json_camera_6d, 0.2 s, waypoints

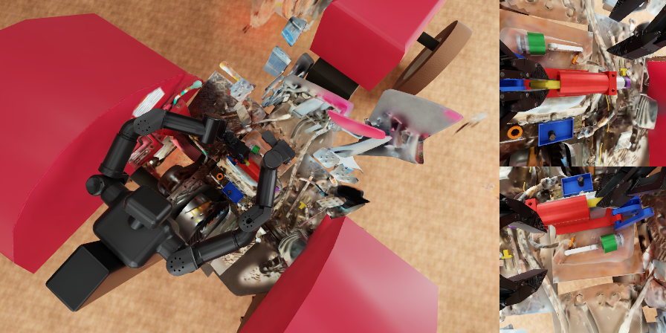R 139 -20 1364, -4 21 98, 78 -60 16, 65. L -27 -34 1409, 35 49 80, -70 71 -13, 16. Camera 1586, 0 -15 -99
{"right": {"position": [0.139, -0.020, 1.364], "rotation": [-0.622, -0.771, 0.140, 0.782, -0.603, 0.157], "gripper": 0.065}, "left": {"position": [-0.027, -0.034, 1.409], "rotation": [0.624, 0.510, -0.592, -0.697, 0.706, -0.126], "gripper": 0.016}}

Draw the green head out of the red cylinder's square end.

{"right": {"position": [0.139, -0.020, 1.364], "rotation": [-0.622, -0.770, 0.140, 0.782, -0.603, 0.158], "gripper": 0.066}, "left": {"position": [-0.047, -0.055, 1.415], "rotation": [0.631, 0.510, -0.584, -0.691, 0.712, -0.125], "gripper": 0.000}}
